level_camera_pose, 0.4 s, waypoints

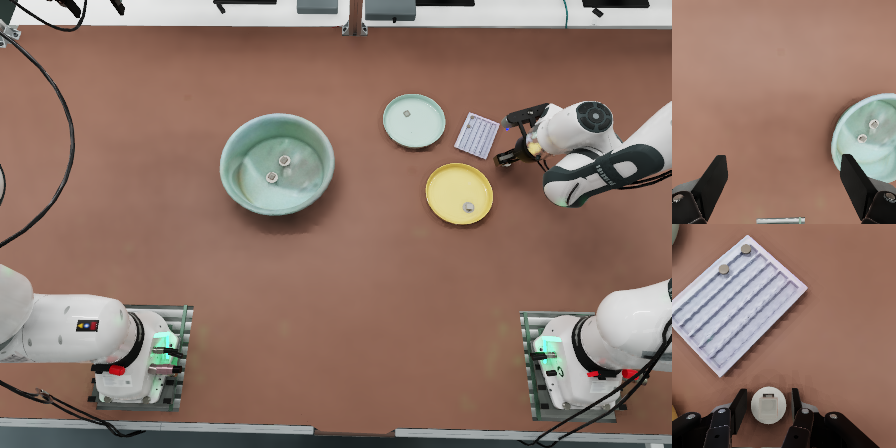R 476 1023 552, -9 96 25, 95 1 30, 47. L -480 621 671, 5 100 3, 100 -5 0, 89. Camera 1038, -1 94 33, 100 1 0
R619756388491596525595501530047 L380655418505600503600495500089

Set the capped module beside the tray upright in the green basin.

R619755388491596525595500530044
